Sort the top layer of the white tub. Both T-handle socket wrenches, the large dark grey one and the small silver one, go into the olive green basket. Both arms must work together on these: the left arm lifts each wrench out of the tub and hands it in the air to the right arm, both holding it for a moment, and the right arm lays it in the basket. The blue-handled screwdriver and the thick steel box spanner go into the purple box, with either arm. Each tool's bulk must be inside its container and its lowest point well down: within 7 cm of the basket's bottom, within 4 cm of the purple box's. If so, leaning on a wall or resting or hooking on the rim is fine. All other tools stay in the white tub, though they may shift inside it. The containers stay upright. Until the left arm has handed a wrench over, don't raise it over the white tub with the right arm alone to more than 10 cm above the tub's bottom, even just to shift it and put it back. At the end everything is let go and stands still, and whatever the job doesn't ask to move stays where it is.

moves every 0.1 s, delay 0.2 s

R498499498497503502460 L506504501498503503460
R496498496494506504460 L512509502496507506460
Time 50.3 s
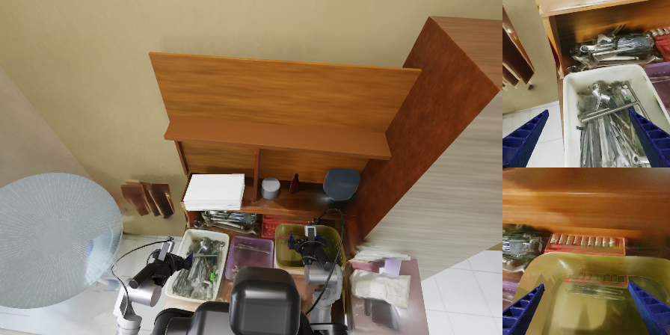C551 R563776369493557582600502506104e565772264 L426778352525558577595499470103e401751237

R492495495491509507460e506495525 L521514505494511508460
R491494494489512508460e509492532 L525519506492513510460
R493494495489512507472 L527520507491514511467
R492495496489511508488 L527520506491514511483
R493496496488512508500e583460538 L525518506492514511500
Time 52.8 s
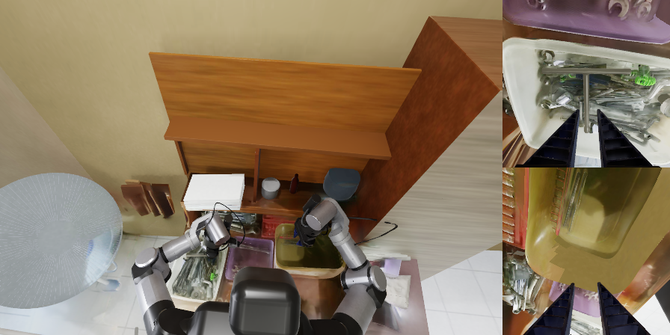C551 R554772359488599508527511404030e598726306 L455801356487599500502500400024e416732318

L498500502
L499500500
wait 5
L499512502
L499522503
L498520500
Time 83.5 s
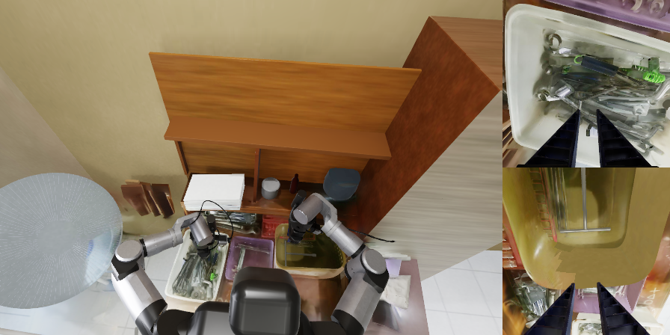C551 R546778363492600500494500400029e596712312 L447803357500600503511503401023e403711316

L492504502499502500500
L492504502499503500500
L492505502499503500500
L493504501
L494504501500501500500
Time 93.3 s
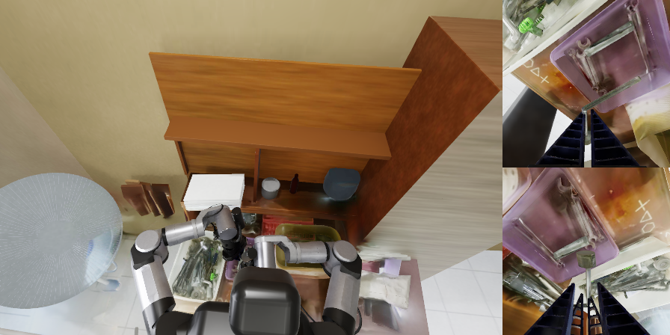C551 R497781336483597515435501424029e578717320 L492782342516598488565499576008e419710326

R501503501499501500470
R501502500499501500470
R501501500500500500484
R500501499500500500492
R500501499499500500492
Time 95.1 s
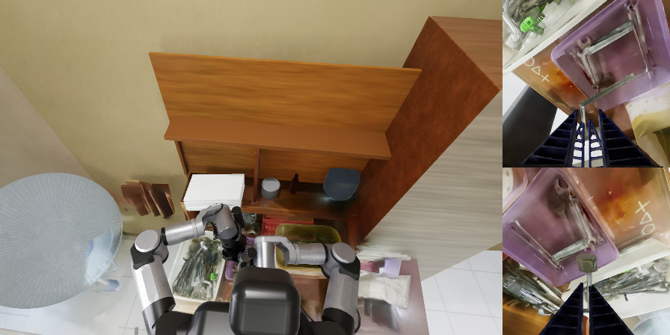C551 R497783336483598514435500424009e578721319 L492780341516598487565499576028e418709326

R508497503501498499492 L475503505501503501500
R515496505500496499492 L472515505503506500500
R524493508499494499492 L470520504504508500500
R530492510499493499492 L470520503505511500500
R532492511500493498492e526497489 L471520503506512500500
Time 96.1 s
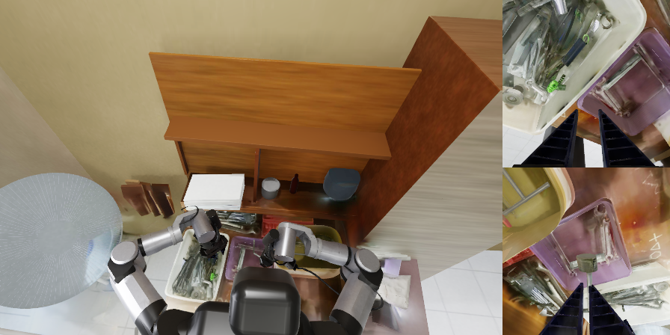C551 R518778342485598510452501412009e594716313 L467790348515599498584488553028e402710316

R534500511499493498492 L487517502506512500505
R534501511499493498492 L489516501506512500505
R534501511499493499492e514501488 L491514501506511500500
R534501511499494499492e512502489 L493512500505511500500
R535501510498494498492 L495510500505512500500
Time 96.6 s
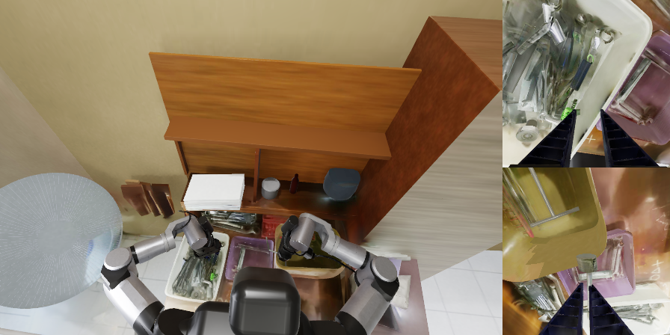C551 R535777347487599507467502406009e603712306 L460798350517598507593482532032e397713310

R534501510498493498492 L496509500506512500500
R535501510499493498492 L496508500506512500500
R535501510499493498492 L496507499506512500500
R534504510499492498492 L497506499506512499500
R533508510498492498492 L498505499506512499500
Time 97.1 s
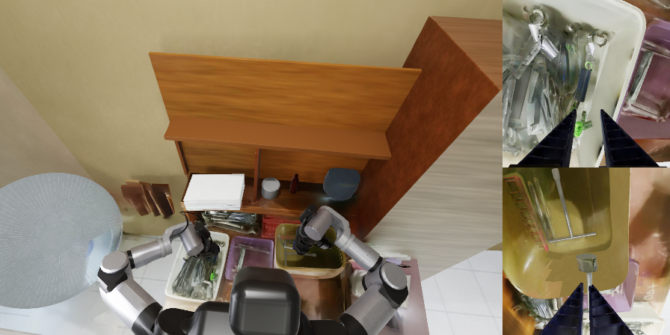C551 R551777352488599504480502402009e608711302 L458803351520597513597479511032e394714308

R529517507498494498492 L497505500506511500500
R524525505499496499492 L498506499505511500500
R514533502 L498506499504510500500e496506493
R507536500 L497506499504508500500e496506493
R502537498 L499503499502504500500
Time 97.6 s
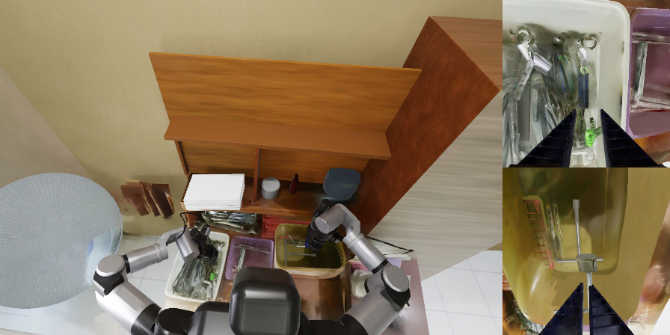C551 R567783357491600502495501400009e609712300 L457805352525595519596477486032e392713304

R502537498
R500537497
R500537497
R500537497e492524499
R501537497e491524498
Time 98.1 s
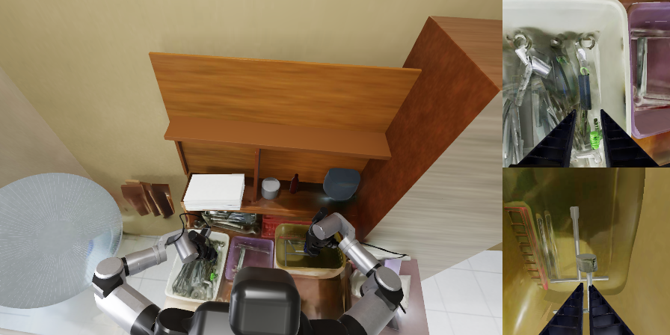C551 R568803358491600502495501400009e607721299 L457806352527594520595477479032e391715303

R499531497
R500525498
R500520498
R501517497
R501510498499501500516
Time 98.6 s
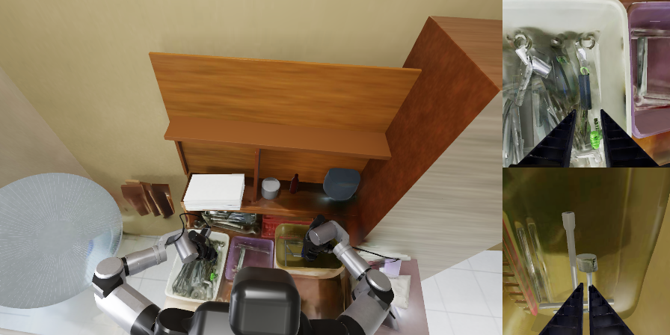C551 R568818358491600502494501400009e604730299 L457806352527594520595478479032e391715303

R500505498499501500516
R499503498499500500512
R499502498
R500496498
R500489499
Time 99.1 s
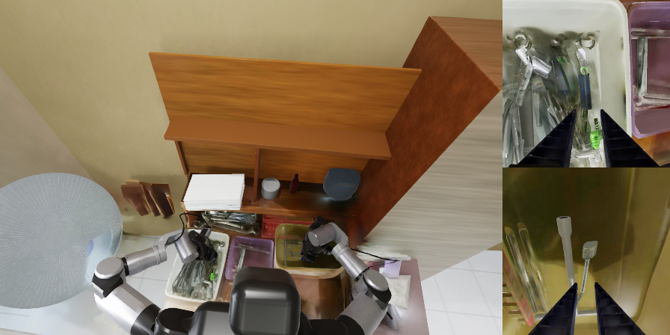C551 R569821357491600501494500400023e603731299 L457806352527594520595478479032e391715303

R500476500
R499467500
R499475500
R499475499
R500469498
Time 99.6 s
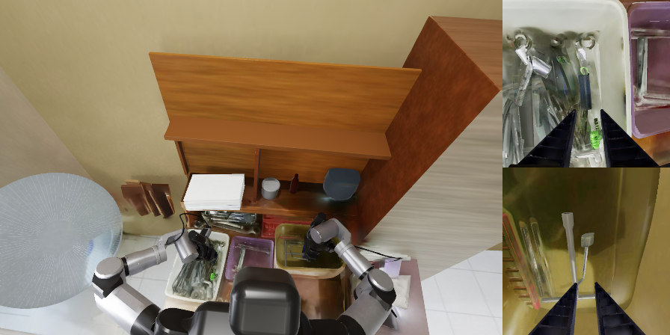C551 R569813357491600500494500400023e605728299 L457806352527594520595478479032e391715303

R499468501e504491499
R499469500e504493499
R499467499
R500468500
R500474500501500500536
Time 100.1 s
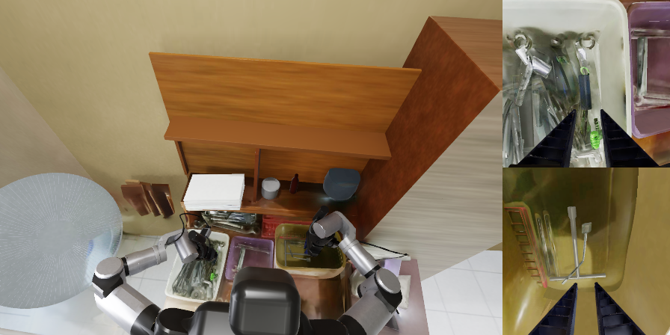C551 R569796357491600500494500400023e607722299 L457806352527594520595478479032e391715303

R500480499500500500536
R500483499500500500522
R500486499500500500505
R500489499
R500491499
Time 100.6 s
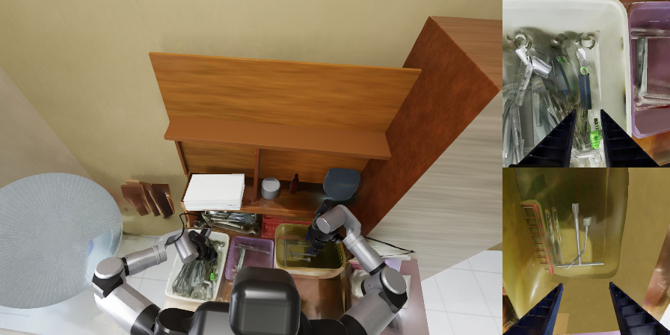C551 R569785357491600501494501400059e609717299 L457806352527594520595478479032e391715303

R500495499
R500496499
R500495499e501491501
R500494499e501489501
R501495499
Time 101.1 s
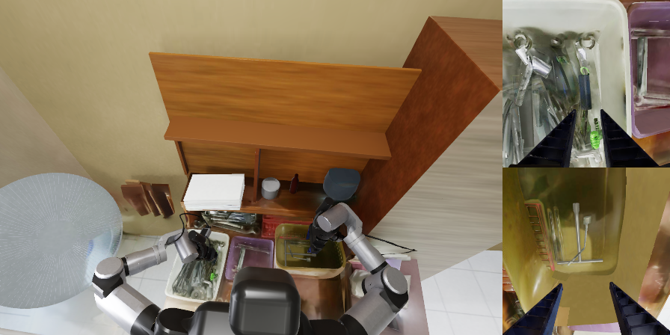C551 R569781357491600501494500400059e609715300 L457806352527594520595478479032e391715303

R500496499
R500497499
R500499498
hold
hold
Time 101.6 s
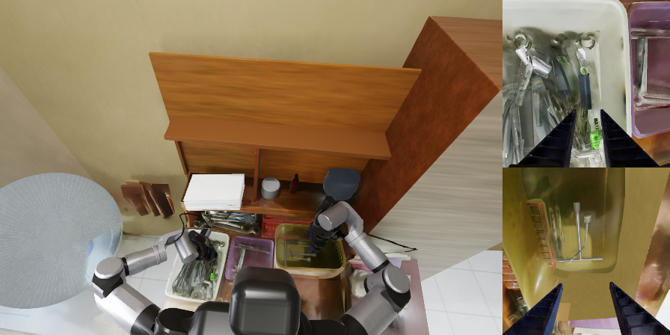C551 R569779357491600501494501400059e609712300 L457806352527594520595478479032e391715303

hold
L500502501500498500500
L500504502500497500500
L501506501500497500500
L501506501500496500500
L501506501500496499500
L501505501500497499500
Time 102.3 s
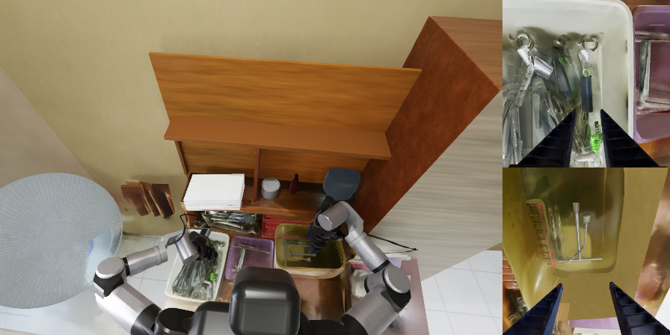C551 R569779357491600501494500400059e609712300 L457807353525594522596478483032e391716303

L501506501
L502506501
L501506501
L501506501
L502506501
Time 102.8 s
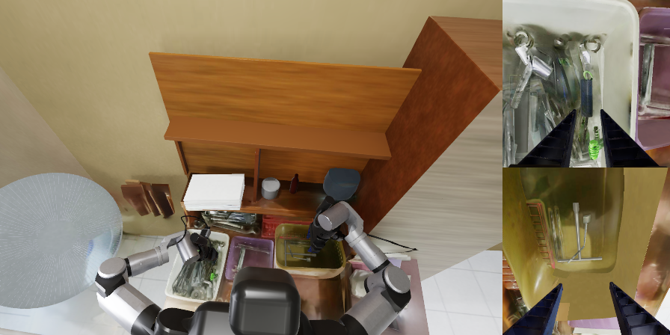C551 R569779357491600501494500400059e609712300 L457810353525594523596478486032e392717303

L502506501
L502506501
L502506501
L502506501
L501506501
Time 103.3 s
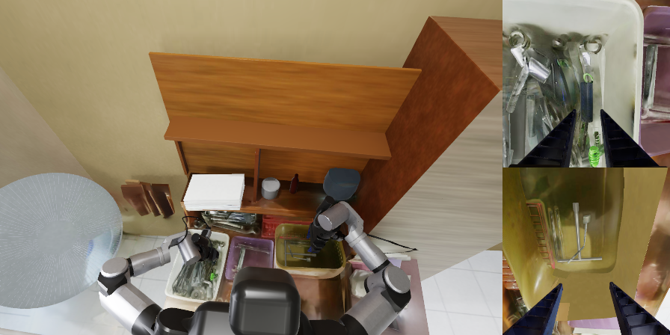C551 R569779357491600501494500400059e609712300 L458812354525594523596478486032e393719304

L501506501
L502506501
L502506501
L502506501
L501506501
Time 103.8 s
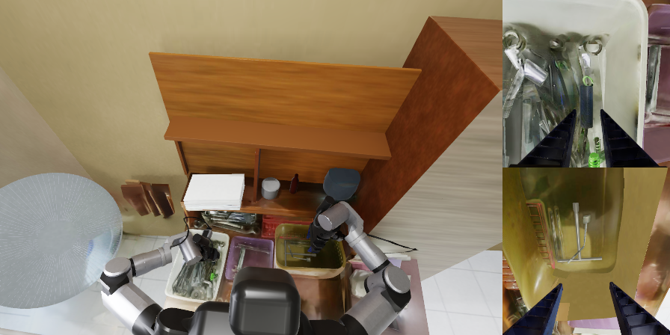C551 R569779357491600501494500400059e609712300 L459815354525594523596477486032e394721305

L501506501
L501506501
L502504501499500500468
L501502500500500500468
L500500500500499500482
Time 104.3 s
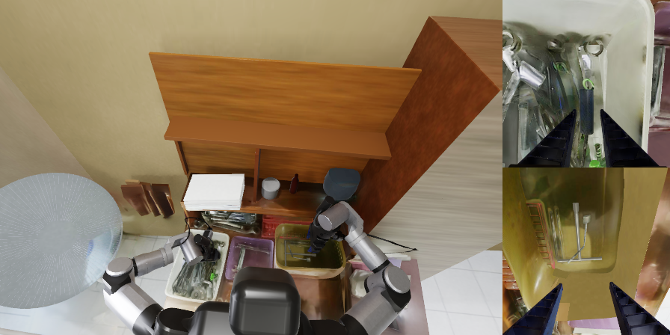C551 R569779357491600501494500400059e609712300 L459817355525594522596477486025e395723305

L500500499500499500484
L500500500500500500485
L500500500500500500485
hold
hold
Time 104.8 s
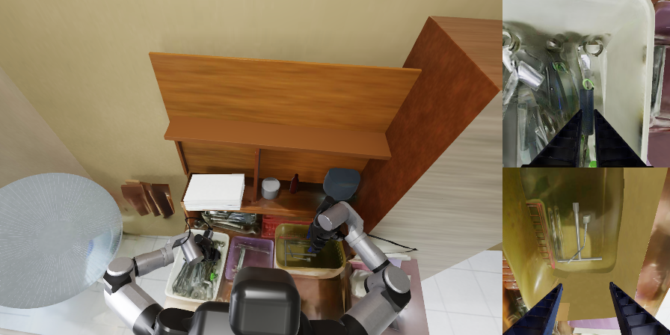C551 R569779357491600501494500400059e609712300 L459818355525594522596478486017e395723305

hold
hold
L500500500500500500514
L500500500500500500510
L500500500500500500508
hold
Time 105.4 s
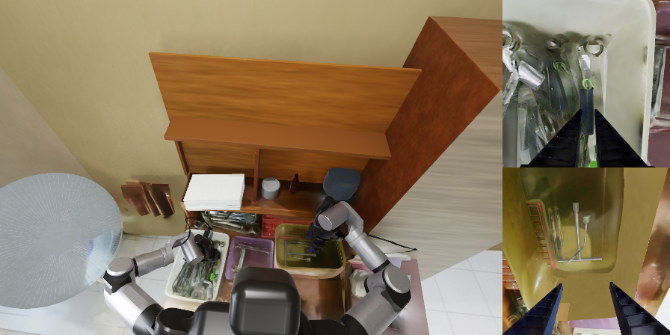C551 R569779357491600501494500400059e609712300 L459818355525594523597478486022e395723305

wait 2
L500502500500500505500
L500504500501500510500
L504502500501501506474
L503501499500501501474
L500500500500500500484
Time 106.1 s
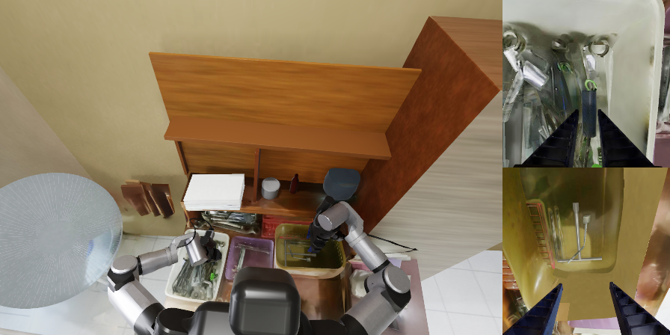C551 R569779357491600501494500400059e609712300 L458819355518596524598485487027e397724307

L500500500500500500484
L500500500500500500484
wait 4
L500493501
L499486503
L499468505
L499454505
L504447504
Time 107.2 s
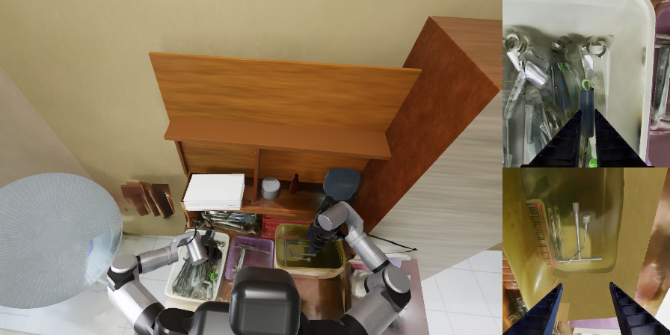C551 R569779357491600501494500400059e609712300 L459815355517596523598486487018e397722308

L507448499
L519464500
L529480503e515508515
L535493502e521517519
L535498503
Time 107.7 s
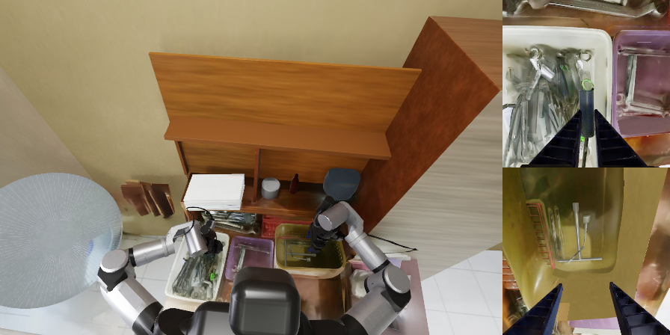C551 R569779357491600501494500400059e609712300 L463793356516596524598487487018e397713310

L534501504500501501490
L535502504
L534506504
L532509503
L529515503
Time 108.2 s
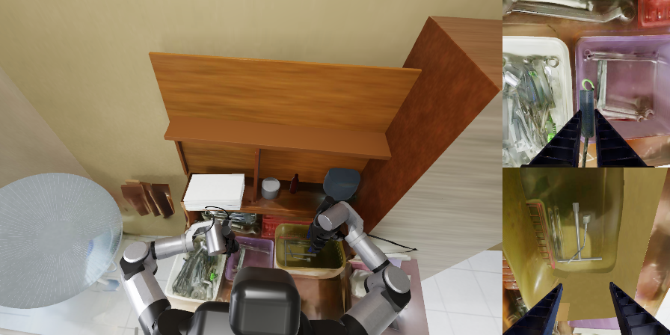C551 R569779357491600501494500400059e609712300 L479793356516596523598487486018e408719319

L527519503e527520507
L524523502e525522504
L522526501
L521528502
L521528502
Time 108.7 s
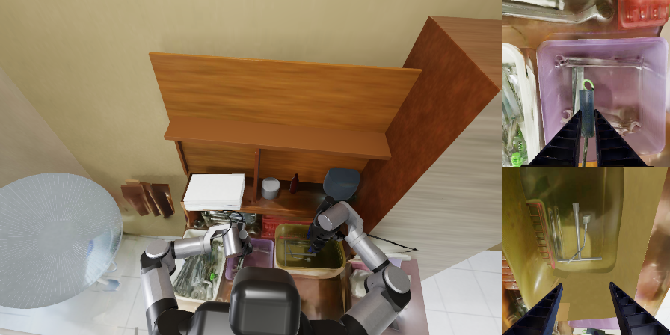C551 R569779357491600501494500400059e609712300 L496802357516596524598487485018e423728323

L520528502
L520528502
L515526501
L510524500
L504520500
